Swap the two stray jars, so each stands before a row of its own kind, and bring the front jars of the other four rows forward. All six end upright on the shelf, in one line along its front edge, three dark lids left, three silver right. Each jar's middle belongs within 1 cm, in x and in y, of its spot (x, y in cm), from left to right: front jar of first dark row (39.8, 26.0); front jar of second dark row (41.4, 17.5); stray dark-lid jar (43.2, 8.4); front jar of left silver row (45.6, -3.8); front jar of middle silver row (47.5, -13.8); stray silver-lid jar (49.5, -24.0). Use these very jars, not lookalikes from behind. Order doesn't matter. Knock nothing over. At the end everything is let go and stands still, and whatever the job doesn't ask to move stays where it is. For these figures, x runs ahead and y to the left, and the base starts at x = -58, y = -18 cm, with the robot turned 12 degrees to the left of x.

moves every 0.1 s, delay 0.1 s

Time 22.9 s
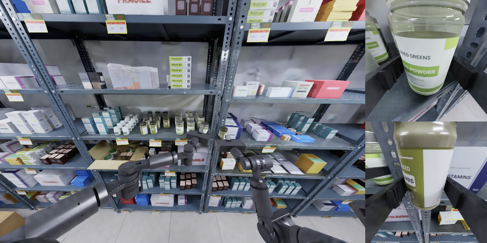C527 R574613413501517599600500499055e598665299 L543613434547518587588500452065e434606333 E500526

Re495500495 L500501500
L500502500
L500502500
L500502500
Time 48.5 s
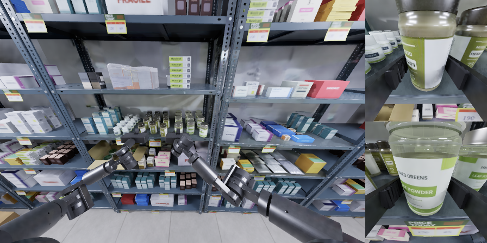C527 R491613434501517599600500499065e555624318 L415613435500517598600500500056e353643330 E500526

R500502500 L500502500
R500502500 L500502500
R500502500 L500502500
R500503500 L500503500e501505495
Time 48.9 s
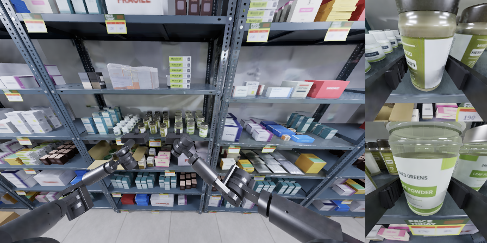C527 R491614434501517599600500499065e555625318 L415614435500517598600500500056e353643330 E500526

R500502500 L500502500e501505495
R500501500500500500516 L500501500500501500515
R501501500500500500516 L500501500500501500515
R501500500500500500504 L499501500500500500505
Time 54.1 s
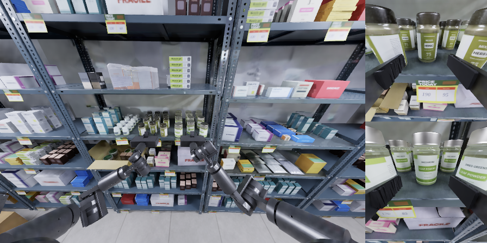C527 R516613425501517599600500499080e574644318 L435613425498517598600500502070e376649328 E500526

R500500502 L501500501
R501500502 L502500501
R501500502 L502499501
R501500502 L501499501
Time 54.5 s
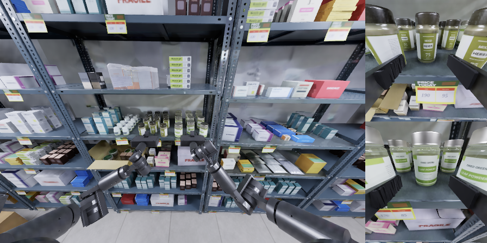C527 R516613426501517599600500499080e574644318 L435613425498517598600500502070e376648328 E500526

R501500503 L501500501500499500500
R500500502
hold
hold
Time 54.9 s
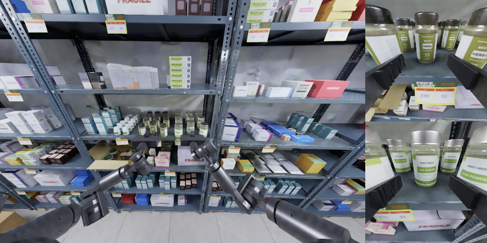C527 R516613427501517599600500499080e575643319 L436613426497517598600500503070e377648329 E500526

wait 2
R500501506 L500500506
R500502511499500500500 L500501512
R501502513 L500502514
R500501513 L500502514
R500501513 L499501513
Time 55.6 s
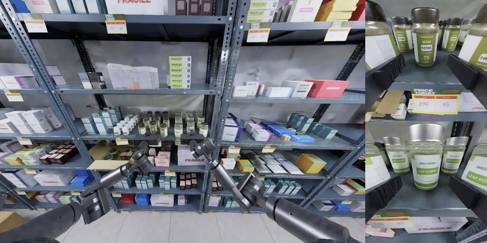C527 R516614432501517598600500499080e575641321 L436614430497517598600500503070e377647330 E500526

R501501513 L499500513
R501501513e497497500 L499500513
R500500512e495497499 L499501512
R500501506 L499501508
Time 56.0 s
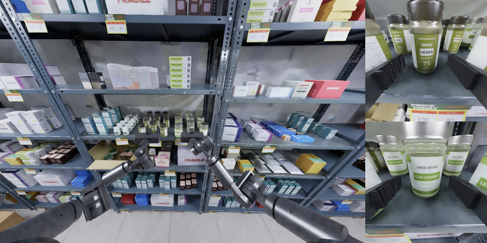C527 R516614437501517598600500499080e574639322 L436614436497517598600500503070e377645332 E500526

R500500507 L499500507
R500500508 L500500508
R501500507 L500500508
R500501507 L499500507
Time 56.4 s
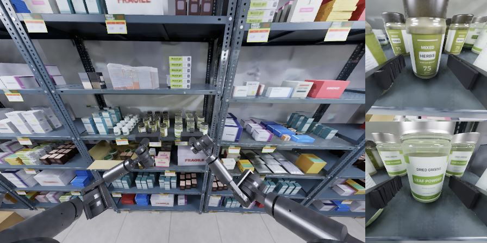C527 R516614440501517598600500499080e573638323 L436614439497517598600500503070e377644333 E500526

R500501507 L499501507
R501500506e495499497 L500501506
R501500505e495500496 L500500505
R499502504 L500500504
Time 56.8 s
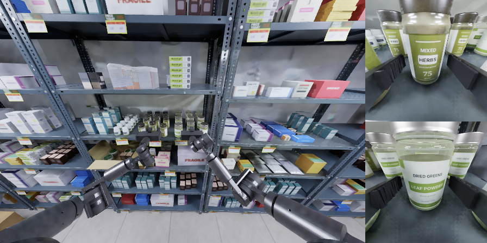C527 R516614443501517599600500499080e572637324 L436614442497517598600500503070e377643334 E500526

R500501504 L500500504
R500500504 L500500505
R500500503 L499500503
R500499502 L499500501
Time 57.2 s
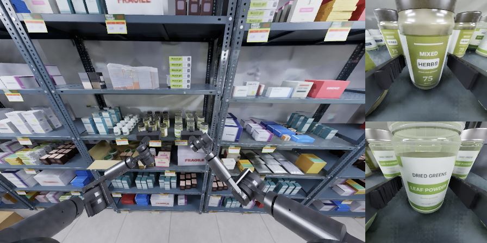C527 R516615445501518598600500499080e572636324 L436614444497517598600500503070e378642334 E500526

R500500502 L500500502
R500500501500499500494e497501496 L500500501500500500494
R500500500500499500494e497502495 L500500500500500500494
R500501500500500500488 L500500500500500500488
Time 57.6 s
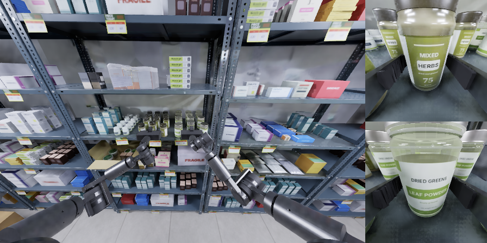C527 R516614446500517598600500500076e571636324 L436614445497517598600500503066e378642334 E500526

R500500500500500500488 L500500500500500500488
R500501500500500500488 L500500500500500500488
R501500500500500499488 L500500500500500500488
R500500500500500500488 L500500500500500500488
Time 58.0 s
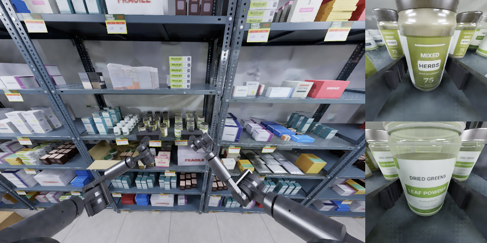C527 R516614446500517598600500500065e571636323 L436614445497517598600500503055e378642334 E500526

R500500500500500500494 L500500500500500500494
R501500500500500500494 L500500500500500500494
R500498500500500500494 L500498500500500500494
R500497500500500500504 L500497500500500500504
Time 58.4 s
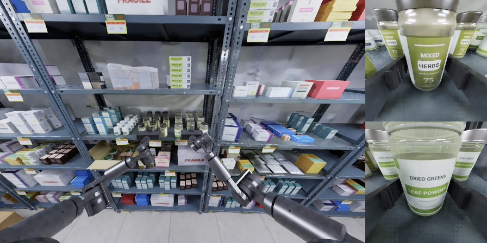C527 R516614446500517598600500500064e571636323 L436614445497517598600500503055e378642334 E500526

R500493500 L500492500
R500489500 L500488500
R499492500 L500492500
R500497500
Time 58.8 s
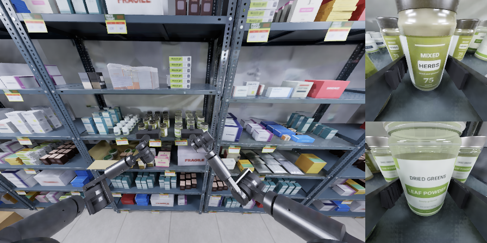C527 R516612446500517598600500500064e571635324 L436611445497517598600500503055e378641335 E500526

hold
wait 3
R500501495 L501501496
R500501490 L501501492
R500502489 L501502491
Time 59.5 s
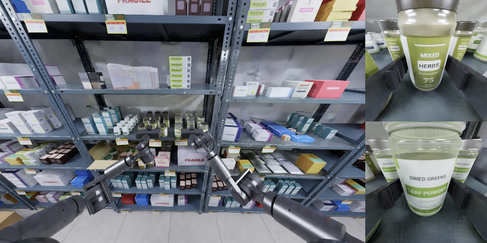C527 R516611444500517599600500500064e571635323 L436611443497517598600500503055e378641335 E500526

R499501490 L501502492
R499501491 L501502493
R499501493 L500501494
R500502494 L500501495
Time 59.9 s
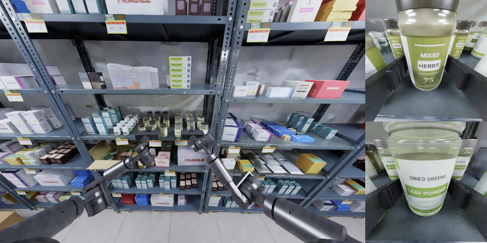C527 R516611440500517598600500500064e571638321 L436611440497517598600500503055e378642334 E500526

R500502494 L501502495
R500502495 L501503495
R500501495 L501502496
R499501495500501499500 L501502496
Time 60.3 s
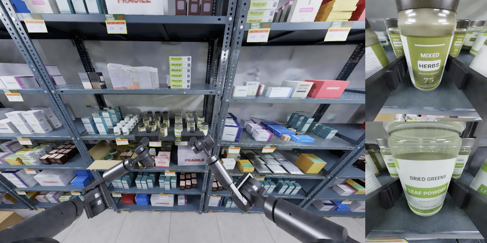C527 R516612438500517598600500500065e571639319 L436612438497517598600500503055e378643333 E500526

R499501495 L500502496
R499501496 L500502497
R500502497 L501501497
R500501497 L501501497
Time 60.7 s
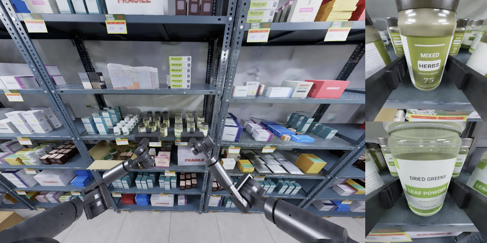C527 R516612436501517598600499499065e570640318 L436612437497517598600500503055e378644332 E500526

R500501497 L500501498
R500501497 L500501498
R499501497 L500501498
R499500498 L500502498
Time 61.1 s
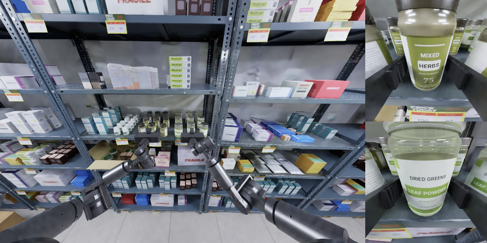C527 R516613435501517598600499499065e570641318 L436612436497517598600500503055e378645332 E500526

R500500498 L501502498
R500501498 L501501498
R500502499 L500501499
R500502500 L500502500
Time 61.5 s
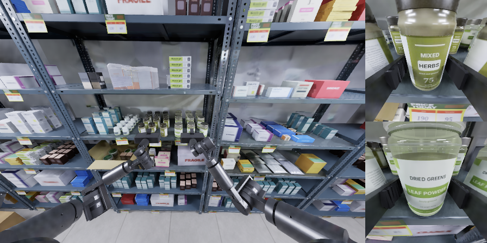C527 R516613434501517598600499499065e570641317 L436613435497517598600500503055e378645332 E500526

R500502500 L500503500
R500502500 L500502500
R500502500 L500502500
R500502500 L500503500
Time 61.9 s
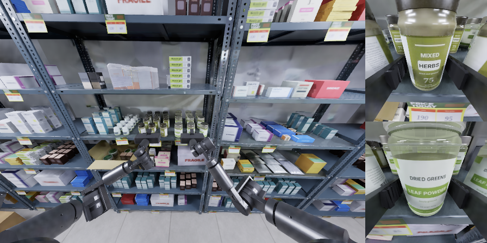C527 R516614434501517598600499499065e570641317 L436614435497517598600500503055e378645331 E500526

R500502500 L500503500
R500501500500500501516 L500501500500500500515
R500501500500500501516 L500500500500500500515
R500501500500500500505 L500501500500500500505
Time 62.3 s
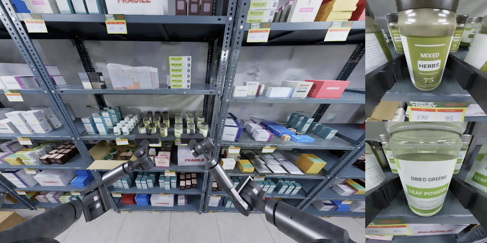C527 R516614434501517599600500499077e571642317 L436614435497517598600500503067e377646331 E500526

hold
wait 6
R500498494 L500498494
R500497488 L500497488
R499497487 L501497487
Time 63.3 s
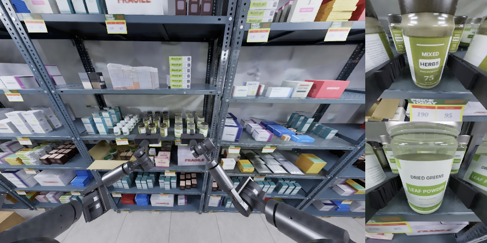C527 R516614432501517599600500499080e571642316 L436614433497517598600500503070e377646331 E500526

R499497487 L501497487
R499497486 L501497487
R499497487 L501497488
R499495489 L501494489
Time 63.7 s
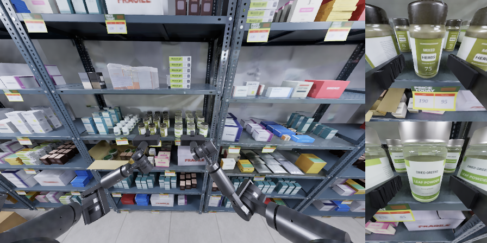C527 R516613427501517599600500499080e570644313 L436613427497517598600500503070e378647329 E500526

R500492489e502499503 L501492489
R500490489e503498505 L501491489
R500489491 L501490490
R499490490 L501490490
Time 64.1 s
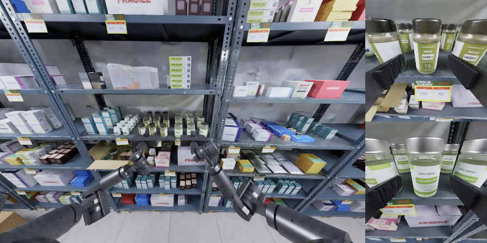C527 R516610422501517598600500499080e570644313 L437609422497517598600500503070e379647329 E500526

R499491490 L501491491
R499491491500500500516 L501490491501501500526
R500490491500500500516 L501489491501500500526
R500489491e501497506 L500490491500500500505
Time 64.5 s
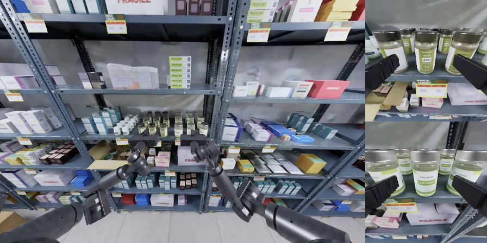C527 R516605418501517598600500499094e569644313 L437605418497517599600500503093e381647330 E500526

R499491493e502496507 L501491493
R500495497 L500496497
Le504502498
Le504502498
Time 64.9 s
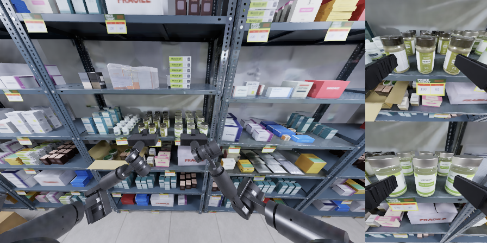C527 R516603415501517598600500499096e569643314 L437602416498517599600500502096e382646330 E500526

hold
hold
hold
hold
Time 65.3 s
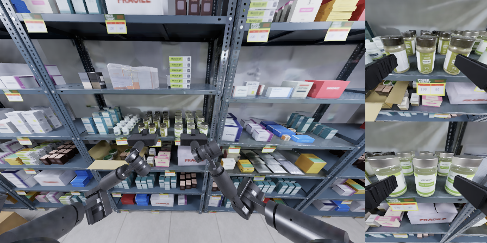C527 R516603415501517598600500499096e569643314 L437603416498517599600500502096e383647329 E500526

hold
hold
hold
hold
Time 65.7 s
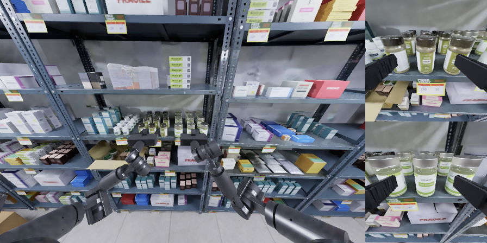C527 R516603415501517598600500499096e569643314 L437603416498517599600500502096e383647329 E500526

hold
hold
hold
hold
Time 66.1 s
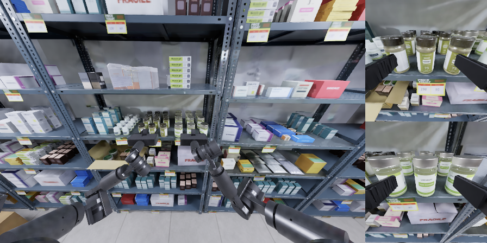C527 R516603415501517598600500499096e569643314 L437603416498517599600500502096e383647329 E500526

hold
hold
hold
hold
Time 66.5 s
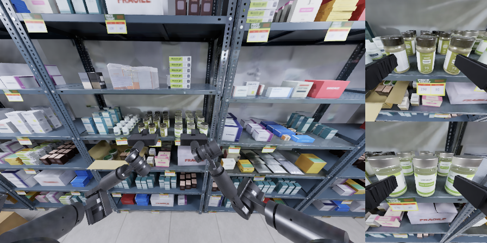C527 R516603415501517598600500499096e569643314 L437603416498517599600500502096e383647329 E500526

done
